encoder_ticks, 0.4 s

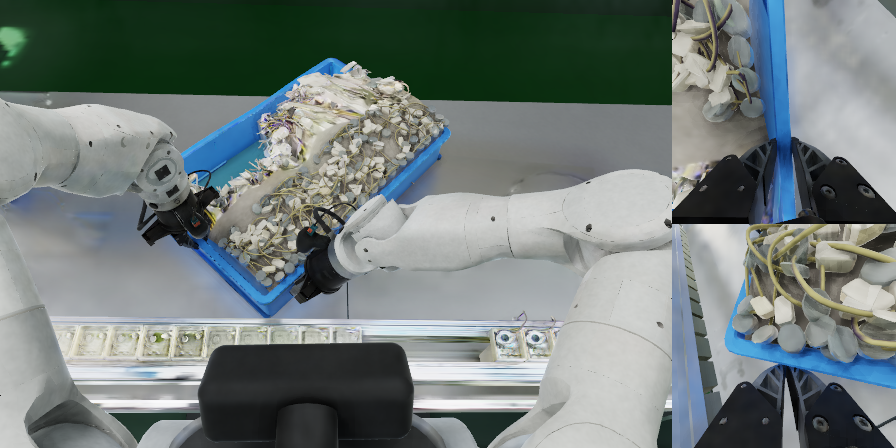R joints 7 -58 -36 -103 108 26 2, 352 36 67, 0 57 -82, 81 -48 -33, 0. L joints -34 -69 79 -86 -33 -24 -33, 449 232 92, -1 -9 -100, -68 73 -6, 14. Camera -5 -6 850, 55 -3 -84, -1 -100 3
2126,1394,1633,875,3271,2338,2067,0,1664,1261,2945,1064,1669,1777,1669,14

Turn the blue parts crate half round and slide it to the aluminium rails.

2131,1378,1643,899,3272,2344,2084,0,1667,1269,2960,1069,1675,1782,1670,13
